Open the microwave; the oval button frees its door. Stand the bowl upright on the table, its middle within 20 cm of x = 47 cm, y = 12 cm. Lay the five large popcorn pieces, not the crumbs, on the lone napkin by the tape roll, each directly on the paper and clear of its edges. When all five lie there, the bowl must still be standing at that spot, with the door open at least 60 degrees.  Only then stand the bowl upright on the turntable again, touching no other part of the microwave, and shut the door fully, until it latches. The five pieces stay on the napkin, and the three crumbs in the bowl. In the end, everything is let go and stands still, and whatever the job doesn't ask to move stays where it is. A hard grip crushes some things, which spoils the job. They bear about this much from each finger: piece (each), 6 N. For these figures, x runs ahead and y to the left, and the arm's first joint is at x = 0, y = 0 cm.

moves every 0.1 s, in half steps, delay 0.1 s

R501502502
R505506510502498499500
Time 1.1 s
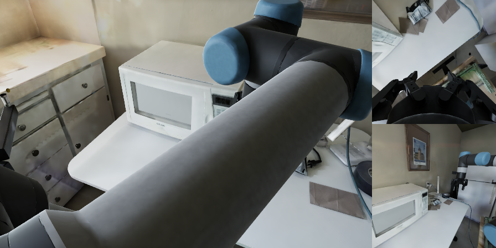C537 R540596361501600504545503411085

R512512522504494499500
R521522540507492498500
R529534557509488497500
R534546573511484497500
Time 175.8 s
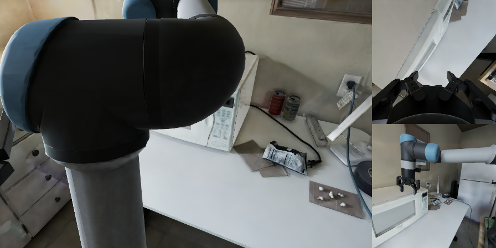C537 R477589444506598516515515402082

hold
hold
hold
hold
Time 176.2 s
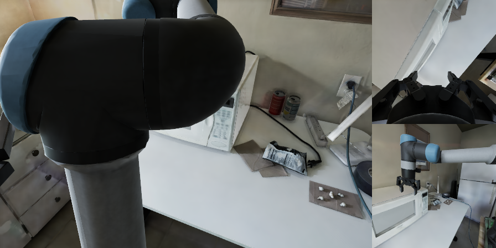C537 R476590443506599516515515402085

hold
hold
hold
hold
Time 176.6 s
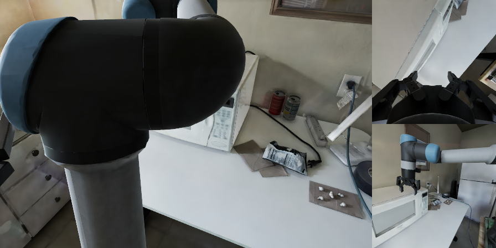C537 R476590443506598516515515402085

hold
hold
hold
hold
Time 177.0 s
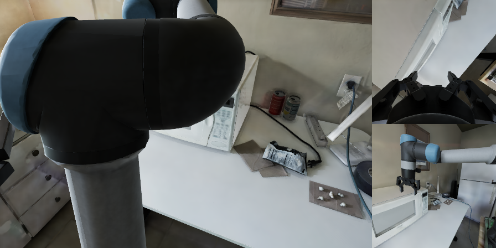C537 R476590443506598516515515402085

hold
hold
hold
hold
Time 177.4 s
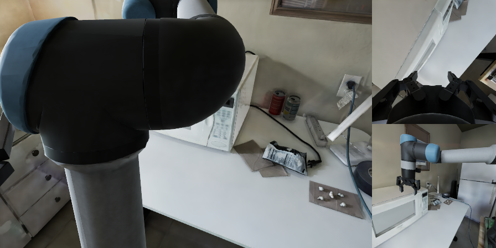C537 R476590443506598516515515402085

done
